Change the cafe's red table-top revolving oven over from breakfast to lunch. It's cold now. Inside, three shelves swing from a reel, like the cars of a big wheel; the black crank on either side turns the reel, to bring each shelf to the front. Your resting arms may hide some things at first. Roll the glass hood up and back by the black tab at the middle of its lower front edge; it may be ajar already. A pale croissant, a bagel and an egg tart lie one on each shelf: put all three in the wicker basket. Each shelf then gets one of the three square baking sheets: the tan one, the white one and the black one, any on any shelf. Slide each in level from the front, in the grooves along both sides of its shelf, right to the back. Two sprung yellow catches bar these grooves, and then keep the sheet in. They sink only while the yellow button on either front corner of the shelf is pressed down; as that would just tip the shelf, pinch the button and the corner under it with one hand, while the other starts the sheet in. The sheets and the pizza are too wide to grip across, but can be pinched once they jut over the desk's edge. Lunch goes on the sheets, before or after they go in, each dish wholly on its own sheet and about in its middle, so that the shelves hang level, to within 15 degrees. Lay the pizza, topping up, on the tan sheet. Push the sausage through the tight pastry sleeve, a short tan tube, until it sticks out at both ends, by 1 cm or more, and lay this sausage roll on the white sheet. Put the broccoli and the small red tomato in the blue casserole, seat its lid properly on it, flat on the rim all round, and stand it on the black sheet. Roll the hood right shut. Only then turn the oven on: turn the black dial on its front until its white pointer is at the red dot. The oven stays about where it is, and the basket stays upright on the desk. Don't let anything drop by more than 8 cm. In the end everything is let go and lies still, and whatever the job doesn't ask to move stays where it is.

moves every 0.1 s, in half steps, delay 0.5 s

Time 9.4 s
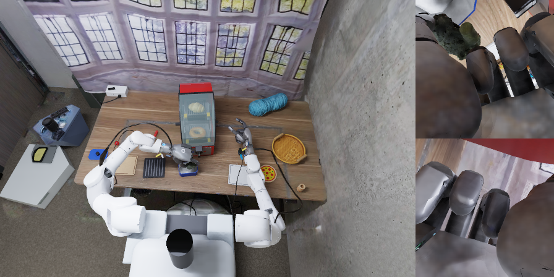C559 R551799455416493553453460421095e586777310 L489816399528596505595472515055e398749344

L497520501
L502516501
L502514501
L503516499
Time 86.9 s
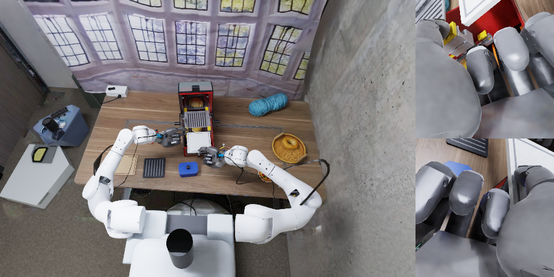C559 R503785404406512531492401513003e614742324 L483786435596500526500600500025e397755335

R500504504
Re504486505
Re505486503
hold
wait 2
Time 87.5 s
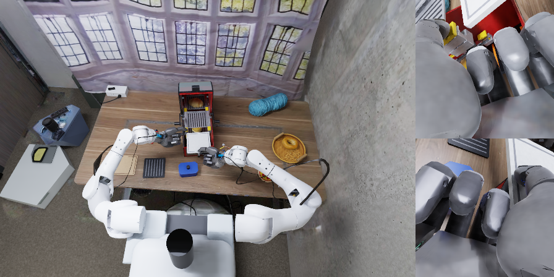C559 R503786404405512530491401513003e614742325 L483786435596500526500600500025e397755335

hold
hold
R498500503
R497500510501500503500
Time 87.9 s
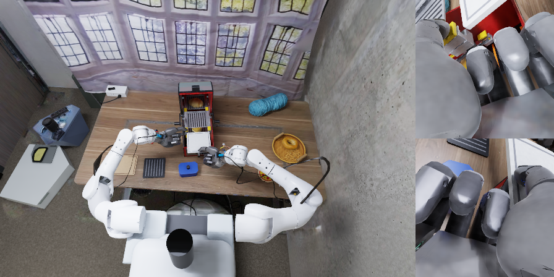C559 R503786404405512530491401512003e615741326 L483786435596500526500600500025e397755335

R499500513
R500502516e503480515
R500502516e502476520
R504502516
R500500500500500500500
R500500500
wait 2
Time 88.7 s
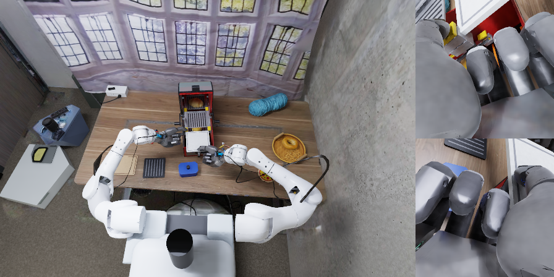C559 R502786406405511529493401512003e615739327 L483786435596500526500600500025e397755335

hold
R503504495
R504504489
R504502489
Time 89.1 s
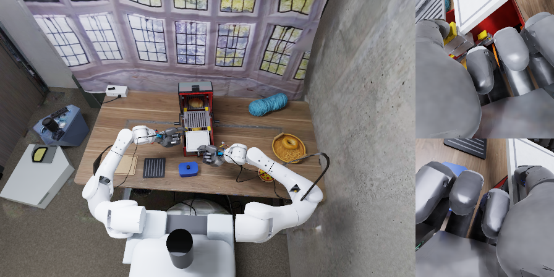C559 R502786406405511529493401512003e615738328 L483786435596500526500600500025e397755335

R506502490
R506500490e510480494
R505500491e510478499
R502500497
hold
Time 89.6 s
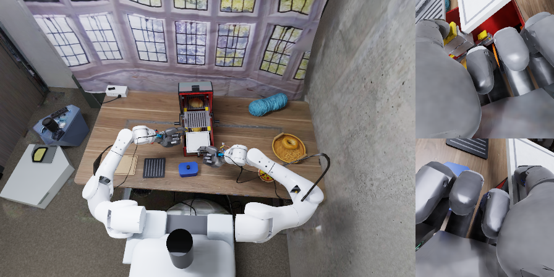C559 R502786405405511529493401513003e616737327 L483786435596500526500600500025e397755335

hold
hold
hold
hold
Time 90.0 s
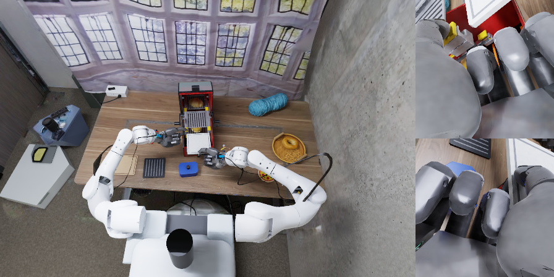C559 R503787403405511529493401513003e617735326 L483786435596500526500600500025e397755335

hold
hold
R500498504
R499494506
R499496506
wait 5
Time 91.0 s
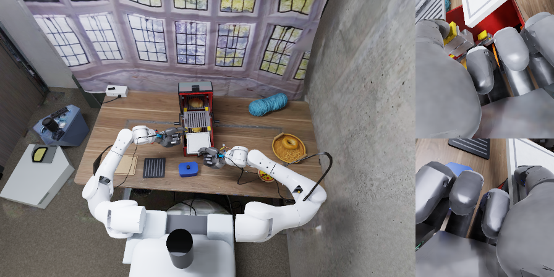C559 R502786404405510529493401512003e617735327 L483786435596500526500600500025e397755335

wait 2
R499500506
R498500511
R500500512
R500500512
R499500513
R497500512e499488513
R499502506e501486510
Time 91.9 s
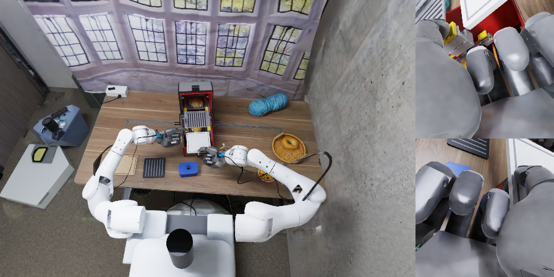C559 R502786405405511529493401512003e616735327 L483786435596500526500600500025e397755335

hold
hold
hold
hold
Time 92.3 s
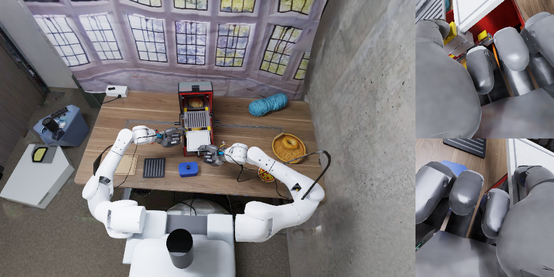C559 R502786407405511529493401512003e616735329 L483786435596500526500600500025e397755335

hold
hold
hold
R498500527501500498500
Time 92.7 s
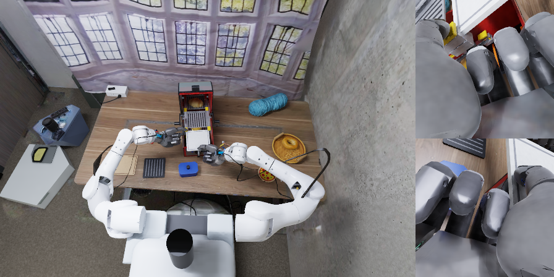C559 R502786408405511529493401512003e615734331 L483786435596500526500600500025e397755335

R495500553
R494500566
R494500563
R494500559
R494500550e480488535
R495500541e486484529
R497500521
R497500517
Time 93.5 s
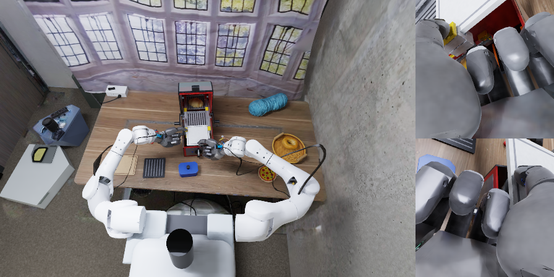C559 R501786419405511529492401512003e611735337 L483786435596500526500600500025e397755335

R496500519
R495500520
R497500517
R498500515e496486511
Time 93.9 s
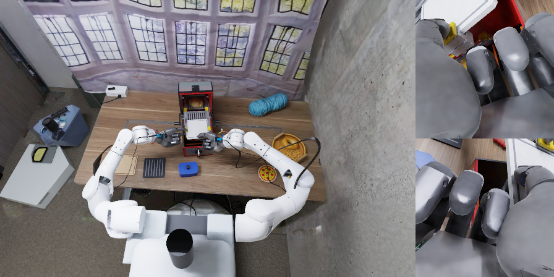C559 R501786427405511529492401512003e607734342 L483786435596500526500600500025e397755335

R496500514e497484512
R496500514
R497500512502500501500
R499500506
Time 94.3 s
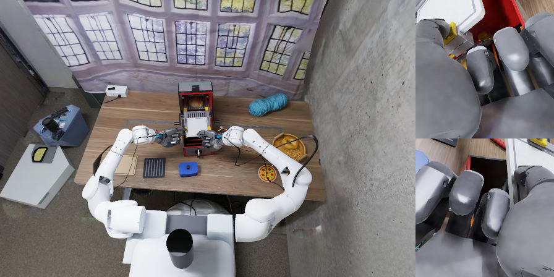C559 R500786431405511529492401512003e605733345 L483786435596500526500600500025e397755335

hold
hold
hold
R498500499500500500520
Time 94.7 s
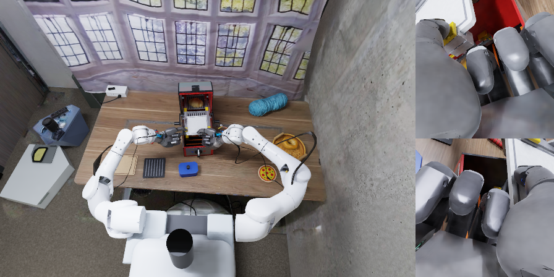C559 R500786433405511529492401512003e604732347 L483786435596500526500600500025e397755335

R498500499500500500520
R498500499500500500511
hold
hold
hold
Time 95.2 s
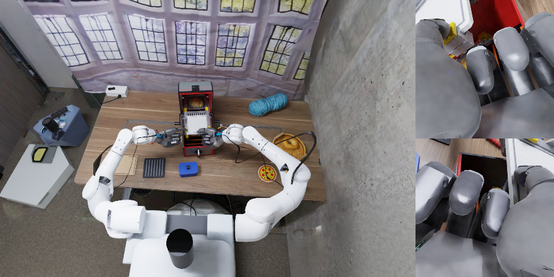C559 R500786434405510529493401511006e604732347 L483786435596500526500600500025e397755335

hold
R503502483500500500506
R506504466500500500506
R510512459
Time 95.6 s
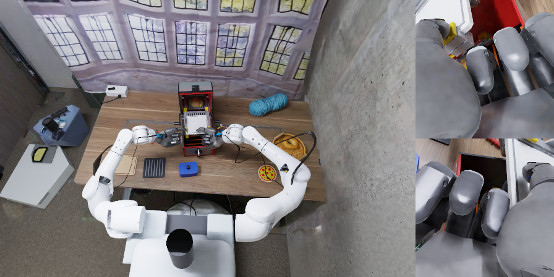C559 R500786434405510529493401511017e605732346 L483786435596500526500600500025e397755335

R510516462
R507512476
R503512499
R501512514
R501514514
R500508512e493490512
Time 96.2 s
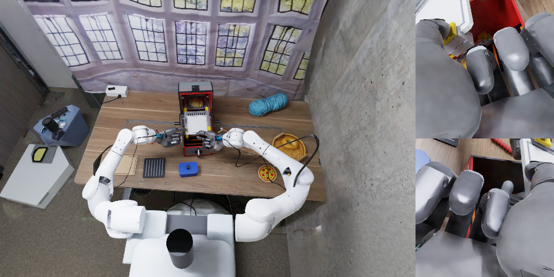C559 R501788427405511529492401511022e607732343 L483786435596500526500600500025e397755335

R499502513e495488513
R501498519
R501498519
R500500516
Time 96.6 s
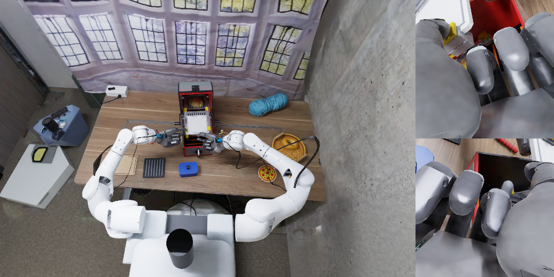C559 R501790428405510530493401511022e607733343 L483786435596500526500600500025e397755335

R500500512
R501498505
hold
hold
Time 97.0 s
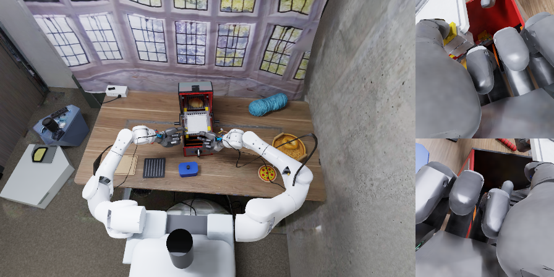C559 R501790430405511529492401511022e606732345 L483786435596500526500600500025e397755335

hold
R500500507
R499500513
R498500511
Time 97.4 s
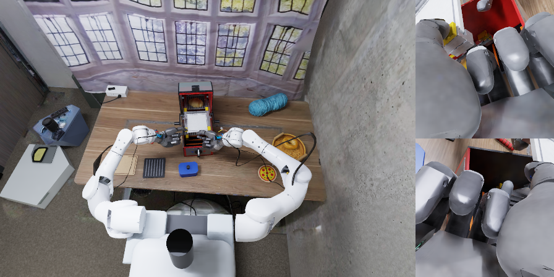C559 R501790432405510529493401511022e605732346 L483786435596500526500600500025e397755335

R498498511
R499500513
R500500512
R500500500
R500500500
hold
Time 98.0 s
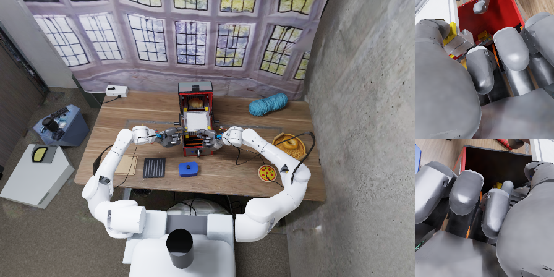C559 R501790433405511529493401511022e604732347 L483786435596500526500600500025e397755335

hold
hold
L500500500500500500533
L500500500500500500533
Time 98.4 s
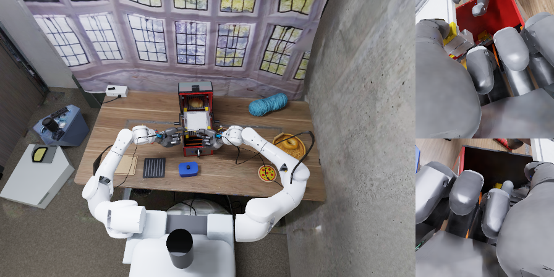C559 R500790434405511529492401511022e604732347 L483786435596500526500600500025e397755335

L500500500500500500522
hold
hold
hold
hold
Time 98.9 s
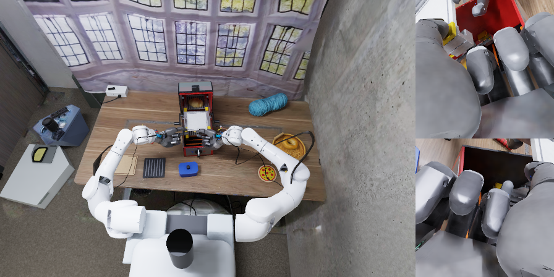C559 R500790434405510530493401511022e604732347 L483786435596500526500600500047e397755335

hold
hold
hold
hold
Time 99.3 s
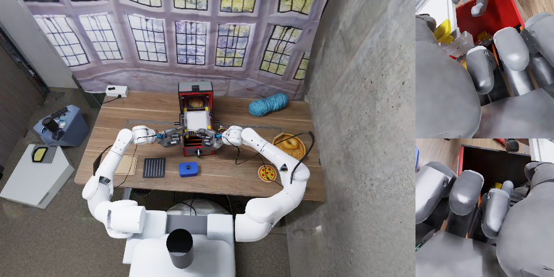C559 R500790434405510530493401511022e605732346 L483786435596500526500600500050e396754335

R504500470 L476498498
R506498441 L449498496
R504502449 L453500498
R527498465505494499500 L458506501505498503500
R554494471513488494500 L459510499510500506500
R561496475514490492500 L460512498510502506500
R559494481514490492500 L467512497512502507500
R564494486517488491500 L468514500515500511500
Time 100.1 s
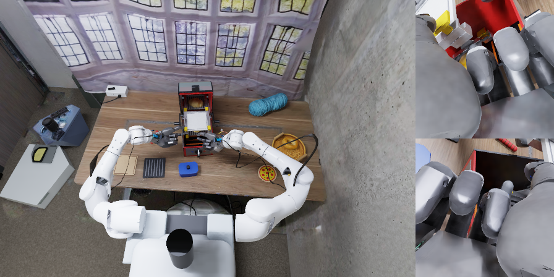C559 R501790426405511529492401511022e609731342 L477785434596500526500600501050e394753333

R576494493518488489500 L468514500516500512500
R549496496511494493500 L482508499510502506500
R548496493511494493500 L485510498509502505500
R555492488515488490500 L478514501515500511500
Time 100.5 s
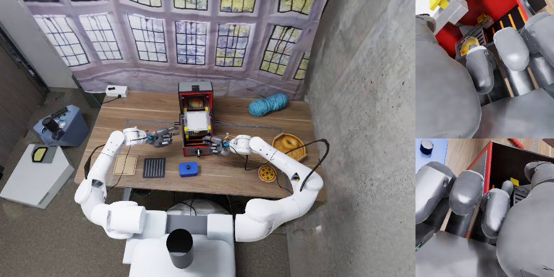C559 R511789421403512522488401501022e615728335 L469788435597502525495599509050e391752329

R578496492518488485500 L472518500515500513500
R548494497511494493500 L486512496508502507500e486490485
R545494494509494492500 L485512498509500508500
R555494488514488487500 L478516501514500512500
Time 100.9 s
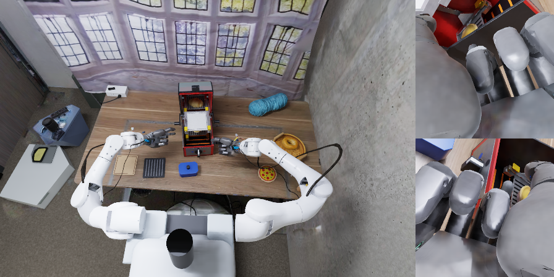C559 R522788419403516517482402489022e620723327 L465790435597506525489598519050e388752325

R577494491518488485500 L476520498514500515500
R577494491518490485500 L476518498513500517500
R573494489516490484500 L478518499513500517500
R571494488516490484500 L477518500514500515500
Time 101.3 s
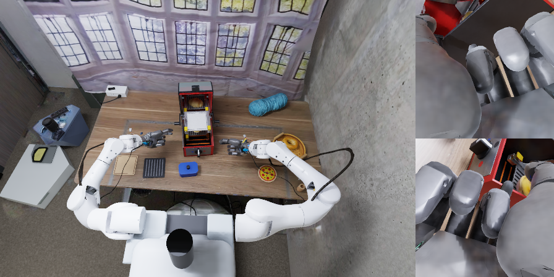C559 R533787417403521512476405479022e623719320 L460792436596511526482594528050e386751321

R581496484518488480500e499530437 L478518499512500516500
R599496481518488476500e500528428 L477520496511500518500
R608496477520486473500e500518424 L478518499511500518500
R615498472521486471500e500534417 L478520499508500518496
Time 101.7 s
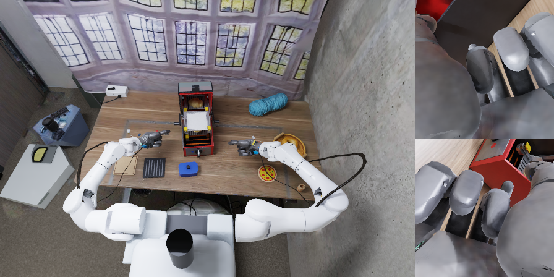C559 R547786416405531507469411466022e625716313 L455796437594519528471588538050e384750318

R623502467521488468500e498550411 L478520499508500518500
R626504466520490470500e496558410 L477518500510498519500
R595504479512498479500e495546437 L488514497505498512500
R568506482509500484506 L490514497503500511500
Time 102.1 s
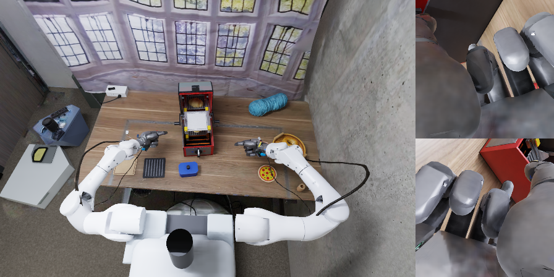C559 R556786414408539503464418456022e625721305 L450799437591528530460580546050e383749315

R553508475511492485506 L482514499506500517500
R566514474511494481500 L478516501507498520500
R543510481507498488500 L489512498503500511500
R540512479507496488506e492522465 L489514498503500511500
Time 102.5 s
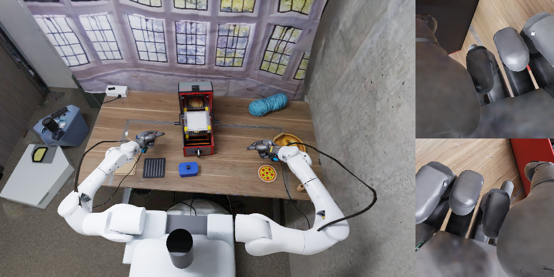C559 R576787409416554503454431445022e625728293 L446802438587537533451572549049e382748314

R551516472507494483506e490524457 L480514502505498519500
R565522468509496480500 L479516500504498521500
R540512479505496487500 L489510498502500513500
R537516475503496488505 L488510500502500513500
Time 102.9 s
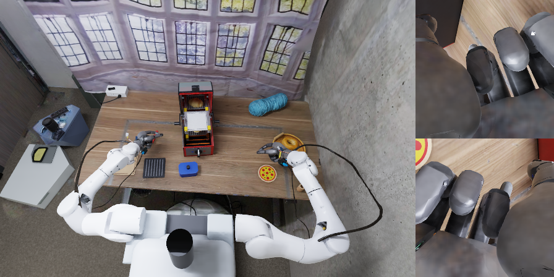C559 R586788405422563503449440438027e624732284 L442804438582545535443564552049e381747313

R551522472506496482505 L482512503503498518500
R564528465507498481500 L480514502504498521500
R541520473503498488500 L490510501502498513500
R541520473501498487506 L491510499500498512500
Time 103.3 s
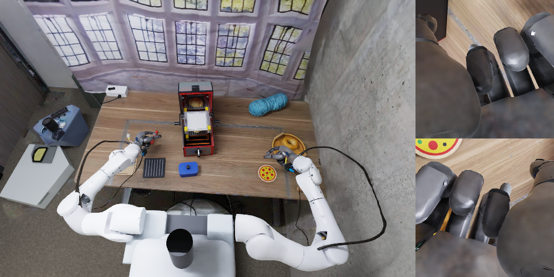C559 R596792400430572504445450433032e622734276 L439807438576553538435555553049e381747313

R552522470504496481506 L485512503502498517500
R562528464503498479500 L482512503501498522500
R543522474502500485500 L490510501499498513500
R540520475502498485506 L492508502500498512500
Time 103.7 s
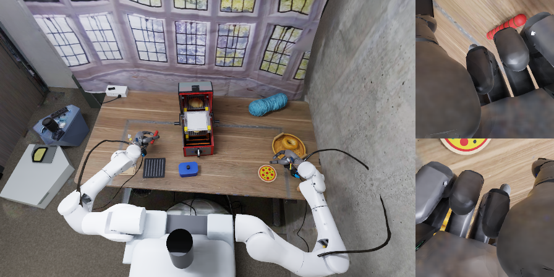C559 R605795395439579505441459430035e621734270 L435809439568561540428546553049e382748314

R552522470502496480506 L485510503500498516500
R563528463501498478500 L483514502498498520500
R543520474501500487500 L491508504499498513500
R540520475498498487505 L491506504499498513500
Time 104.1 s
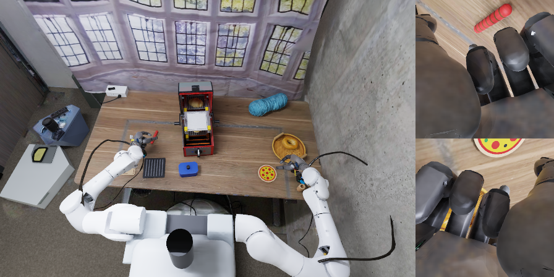C559 R615799390450586505438469428040e620734264 L432812439560568542423536552049e383749316

R552522470499496481505 L484510504499496518500
R565528464500498477500 L482512503498496520500
R544522472499500486500 L489510503497498512500
R541520473497500485506 L488510505497498512495e518520508
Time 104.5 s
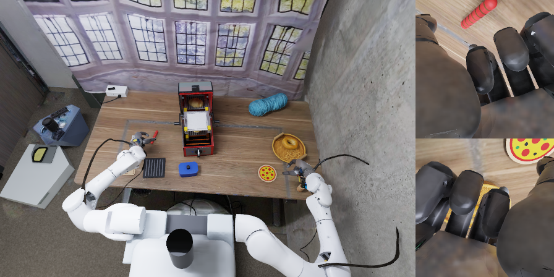C559 R624804384461592505437478426045e619733259 L428814440551575542418527550049e384750318

R552522470498498480506 L481510505496496519495e523524513
R558526464496498479500 L484514500494494518500
R542520471496498486500 L487508502497496512500
R534516478498498487506 L491506504498498511500
